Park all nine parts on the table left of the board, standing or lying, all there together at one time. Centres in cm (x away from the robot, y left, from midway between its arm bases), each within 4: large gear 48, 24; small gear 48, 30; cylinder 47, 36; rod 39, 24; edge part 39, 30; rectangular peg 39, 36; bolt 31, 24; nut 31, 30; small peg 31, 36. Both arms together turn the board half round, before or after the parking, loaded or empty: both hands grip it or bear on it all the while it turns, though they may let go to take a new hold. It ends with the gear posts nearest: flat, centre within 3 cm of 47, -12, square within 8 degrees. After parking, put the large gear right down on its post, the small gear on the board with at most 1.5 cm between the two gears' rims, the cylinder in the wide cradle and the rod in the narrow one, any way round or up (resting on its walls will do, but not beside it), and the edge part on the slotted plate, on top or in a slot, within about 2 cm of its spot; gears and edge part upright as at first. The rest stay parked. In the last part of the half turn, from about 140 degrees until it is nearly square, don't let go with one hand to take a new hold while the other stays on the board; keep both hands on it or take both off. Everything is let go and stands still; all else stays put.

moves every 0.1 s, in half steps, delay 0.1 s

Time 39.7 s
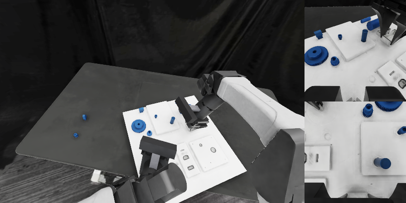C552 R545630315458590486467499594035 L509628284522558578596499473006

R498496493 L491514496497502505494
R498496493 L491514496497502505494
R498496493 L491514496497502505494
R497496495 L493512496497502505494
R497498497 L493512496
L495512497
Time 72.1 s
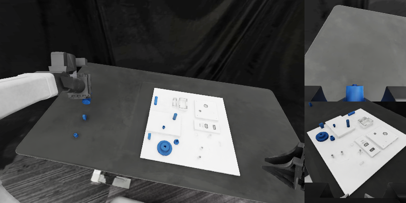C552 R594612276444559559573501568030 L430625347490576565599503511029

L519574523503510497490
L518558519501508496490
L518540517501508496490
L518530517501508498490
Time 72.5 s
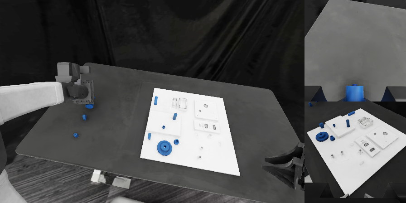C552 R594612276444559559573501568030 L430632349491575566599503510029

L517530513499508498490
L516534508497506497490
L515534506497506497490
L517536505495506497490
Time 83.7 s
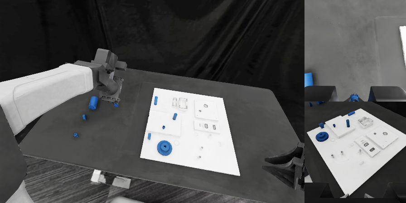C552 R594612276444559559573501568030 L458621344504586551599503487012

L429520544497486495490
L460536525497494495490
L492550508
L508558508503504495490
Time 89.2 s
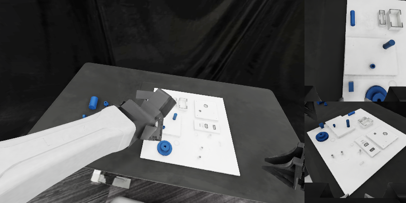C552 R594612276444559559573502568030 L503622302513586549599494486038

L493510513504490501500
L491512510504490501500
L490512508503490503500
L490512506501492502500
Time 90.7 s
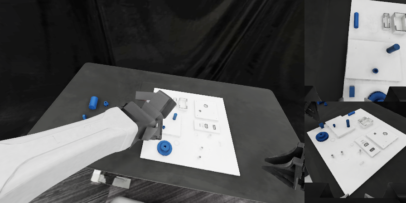C552 R594612276444559559573502568030 L503625304510585551599495490038

L502552517499502510500
L500546515499502510500
L497528510500504506500
L497516505501504504500
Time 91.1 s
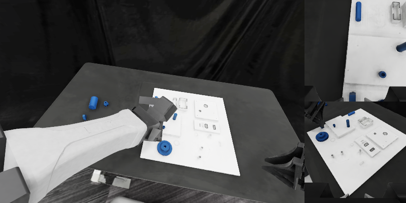C552 R594612276444559559573502568030 L503634306505587549600500491038

L495506505
L495502503
L495502503
L495502503
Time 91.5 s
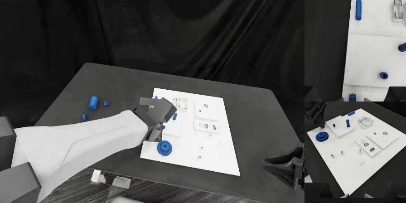C552 R594612276444559559573502568030 L503635306505587549600500491038

L495502503
L495500503
L495500503
L498500501
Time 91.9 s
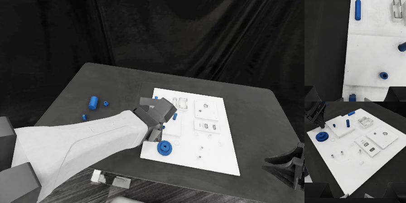C552 R594612276444559559573502568030 L503635306505587549599500489038

L498500501
hold
hold
hold
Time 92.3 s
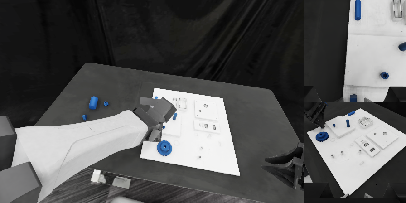C552 R594612276444559559573502568030 L503635306505587549599501489038

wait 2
L500500500500500500462
L500500500500500500462
L500500500500500500476
L500500500500500500491
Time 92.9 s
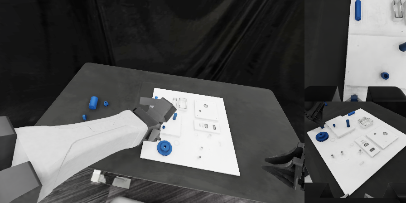C552 R594612276444559559573502568030 L502635306505587549599501489009

L500500500500500500491
L500500500500500500491
L497488497
L494478492
L484442483
L472408472
L449398483
L432402499503498497491
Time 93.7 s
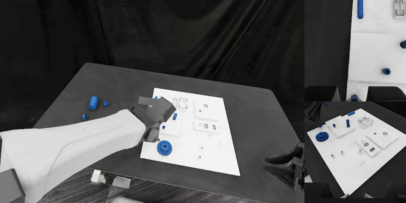C552 R594612276444559559573502568030 L499629304504587549599502489009

L395432529
L367462542498498499491
L347482547
L347490547494506498491
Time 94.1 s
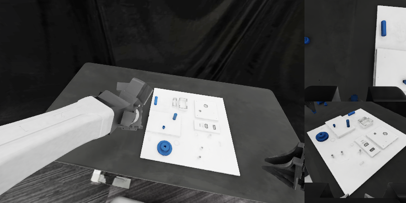C552 R594612276444559559573502568030 L477622313498586550600503499009

L358484552499510496491
L368478561504514493491
L396488560506516493491
L420498560508516494491
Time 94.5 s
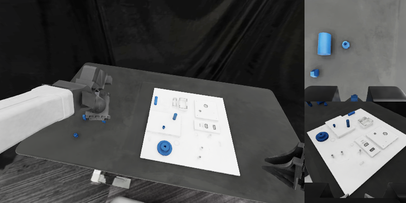C552 R594612276444559559573502568030 L446624321494589546600505504009

L466522551508518492491
L496540538508518492491
L515544529510516492491
L520550518508512492491
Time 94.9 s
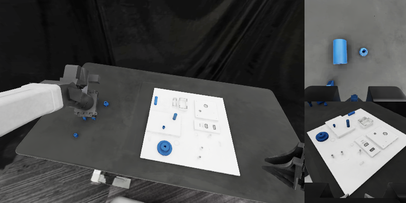C552 R594612276444559559573502568030 L442631325497588547600504499009

L518540511506508493491
L515524512508506494491
L515506514508506494491
L515498514508506494491
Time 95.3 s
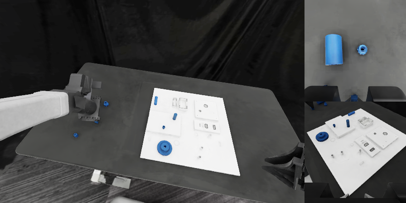C552 R594612276444559559573502568030 L442636325498588547600504498009

L516496510506506493491
L515498506503504495491
L515500504502504494491
L514500502502504494491
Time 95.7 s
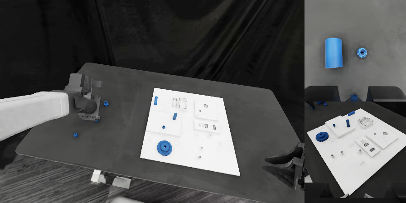C552 R594612276444559559573502568030 L443636326498587549600504498009

L514500502502504494491
L510500501
L508500500
L504500499
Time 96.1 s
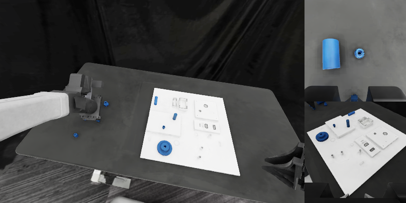C552 R594612276444559559573502568030 L444636326501587550600501496009

hold
hold
hold
L498498499500500500516
L498498499500500500516
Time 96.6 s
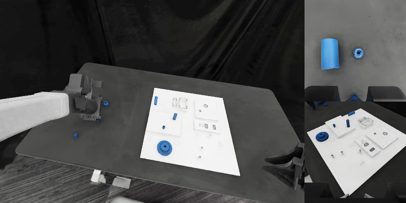C552 R594612276444559559573502568030 L444636326501587550600501496009

L500498500500500500515
hold
hold
hold
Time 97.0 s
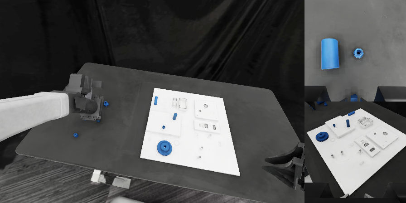C552 R594612276444559559573502568030 L444636326501587550600501496024

hold
L499486496
L499474489
L498438475
L498400460
L515394458502504501500
L531406467502508501500
L581442475500522500500
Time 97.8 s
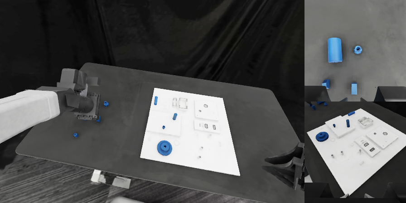C552 R594612276444559559573502568030 L445624322502586552600501495024

L624470476498532499500
L659482475498540499513
L670480480502542501513
L672480489504542499506
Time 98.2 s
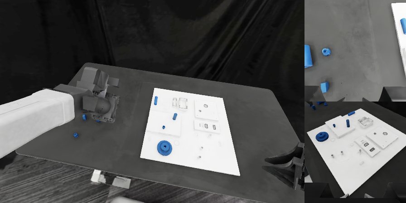C552 R594612276444559559573502568030 L473622317517586549594500467038

L671488493504540499500
L669494494502538501500
L671494495504538501500
L651490498504534499500
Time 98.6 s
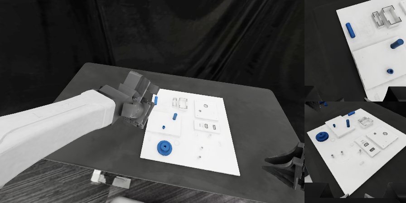C552 R594612276444559559573502568030 L499622316529585544584500446037

L629488496504528501500
L579490500502518501500
L543492501499510502500
L511496499499504504500
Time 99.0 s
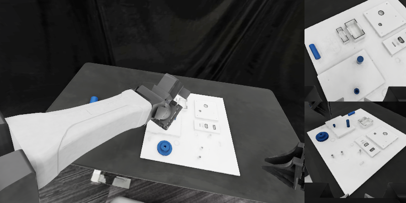C552 R594612276444559559573502568030 L517622315536583542576500435037

L504496499
hold
hold
hold
hold
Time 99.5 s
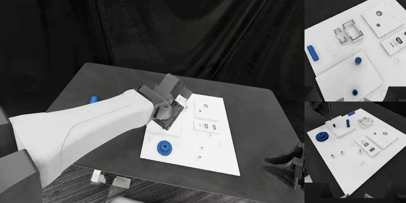C552 R594612276444559559573502568030 L517621315536583542576500435037

hold
hold
L499502498
L499502498
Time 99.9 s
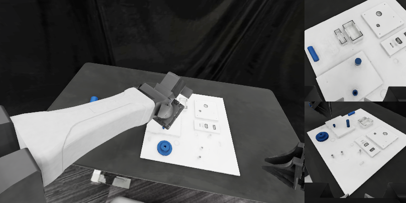C552 R594612276444559559573502568030 L517621315535584541576500434037

hold
hold
hold
hold
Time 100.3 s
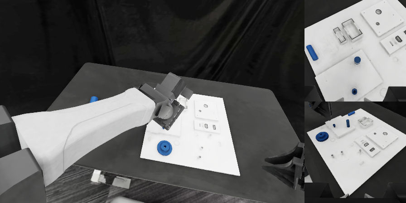C552 R594612276444559559573502568030 L517621315535584541575500434037

hold
L505506505
L510512511
L511532513500500500500
L513548514498500501500
L513550514
L514544516500500500500
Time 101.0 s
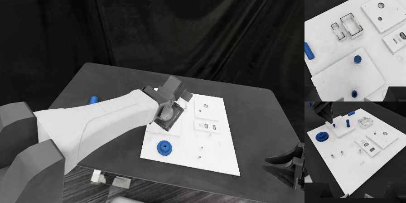C552 R594612276444559559573502568030 L517629315532587537575500434037

L513528514
L510516511503500497500
L510504511505500495500
L510502511505500495500
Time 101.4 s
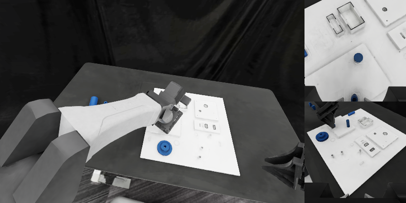C552 R594612276444559559573502568030 L517632315531588536575501434037

L510502511505500495500
L508502510
L508502508
L508502508
L506504508
L501506502
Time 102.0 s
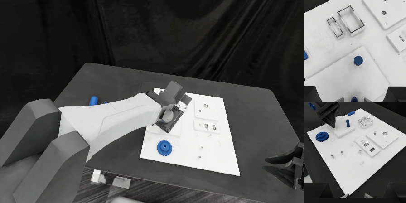C552 R594612276444559559573502568030 L518632317532587538575501434037

L499508498
L495508495
L493508494
L495506495
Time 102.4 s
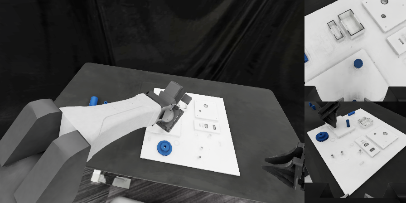C552 R594612276444559559573502568030 L519632317533586538575501434037

L497504497
L497502497
L497502497
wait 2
L499500498499500502463
L498500499499500502463
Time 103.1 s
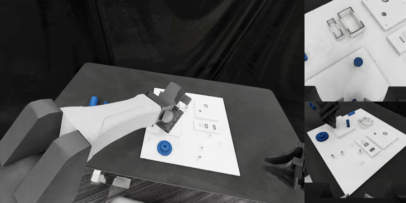C552 R594612276444559559573502568030 L518633317533586538575501434016

L499500498499500502478
L499500498498500501491
L499500498498500501491
L499500498498500501491
L499494498
L499486498
L495458495
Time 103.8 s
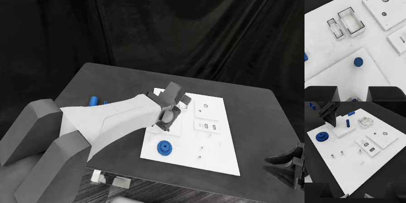C552 R594612276444559559573502568030 L518633317532587538575501434009

L494430492
L490404489
L487386488
L462394486503492497491
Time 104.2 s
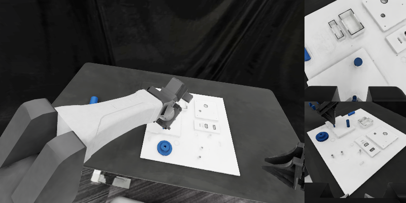C552 R594612276444559559573502568030 L517627316530589535575501434009

L441404489505486495491
L393424491508472494491
L347452491505458495491
L311470494503446497491
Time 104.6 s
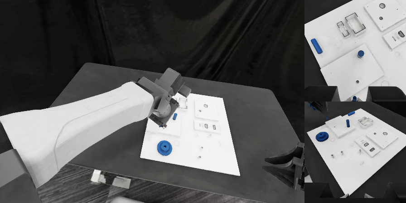C552 R594612276444559559573502568030 L505619312528589537580501439009

L309470502507440496491
L319466507512442495491
L325464504514444493491
L325466506516444494491
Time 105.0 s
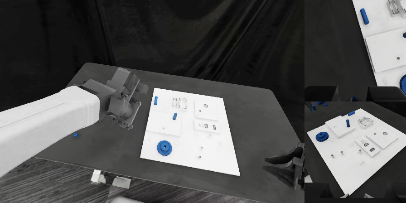C552 R594612276444559559573502568030 L474618309514590541594501465009

L323470504516444494491
L348484504516452496491
L371496504516462496491
L421528509515478498491
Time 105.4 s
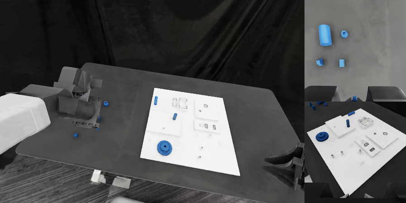C552 R594612276444559559573502568030 L446619307501590544600502495009

L459552514515490498491
L486562521517498496491
L496562530519500497491
L501540537519500497491
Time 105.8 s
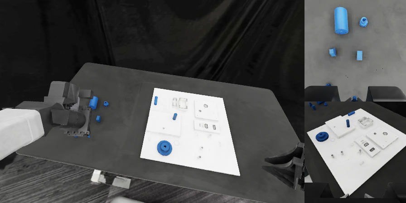C552 R594612276444559559573502568030 L441631304498591542600503499009

L500518539520500495491
L500496541522500495491
L500496531517500496491
L499496520511500497491
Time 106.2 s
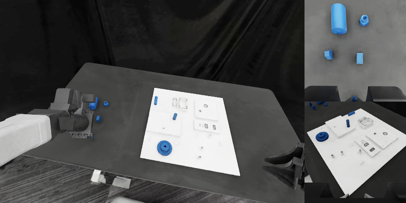C552 R594612276444559559573502568030 L441634307498589546600502499009

L500496516509500496491
L500496515509500496491
L500494515509500496491
L498494514509500496491
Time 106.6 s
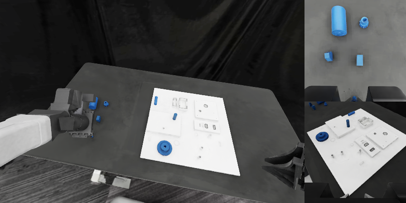C552 R594612276444559559573502568030 L441634308498588548600502499009

L499496510507500496491
L498496508505500497491
L499496504
L499496502
